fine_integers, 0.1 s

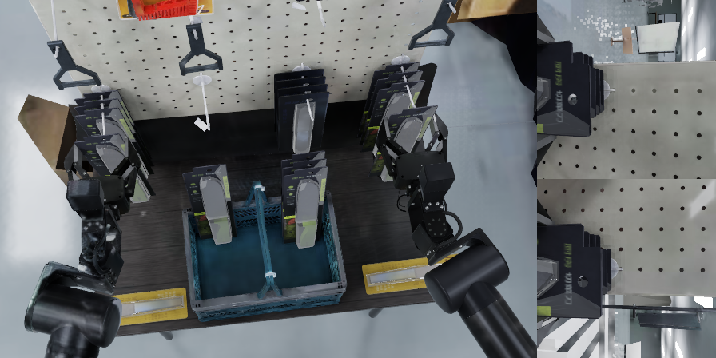R 621 -239 353, 100 0 2, 0 -100 2, 78. L 616 289 374, 99 0 -11, 0 -100 2, 78. Camera 137 57 1412, 35 -4 -94, -10 -99 0
62055,-23920,35273,21953,304,22288,7807,61611,28874,37355,23314,249,20820,7806

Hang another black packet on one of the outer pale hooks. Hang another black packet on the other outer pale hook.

62861,-23843,34764,21980,310,22246,6796,62317,28902,36885,23336,240,20795,6694
